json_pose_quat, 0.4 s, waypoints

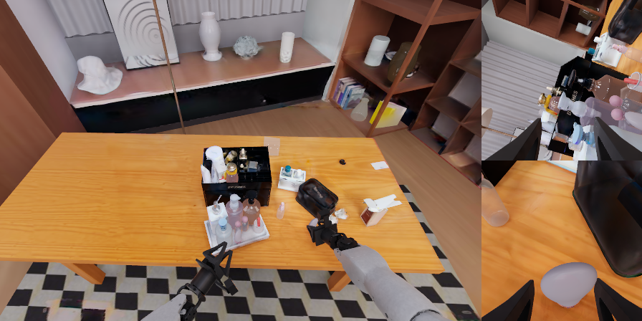R 656 -250 52, 76 29 -59, 35 -94 -2, 51. L 477 112 230, 82 -57 2, -18 -30 -94, 45. Base. Camera 158 61 999, 68 1 -73, 0 -100 0
{"right": {"position": [0.656, -0.250, 0.052], "rotation": [0.087, -0.877, -0.153, -0.447], "gripper": 0.051}, "left": {"position": [0.477, 0.112, 0.230], "rotation": [0.216, -0.431, 0.552, -0.681], "gripper": 0.045}, "base": [0.000, 0.000, 0.000]}

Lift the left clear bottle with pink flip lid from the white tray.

{"right": {"position": [0.635, -0.254, 0.094], "rotation": [0.088, -0.871, -0.151, -0.460], "gripper": 0.052}, "left": {"gripper": 0.046}, "base": [0.000, 0.000, 0.003]}
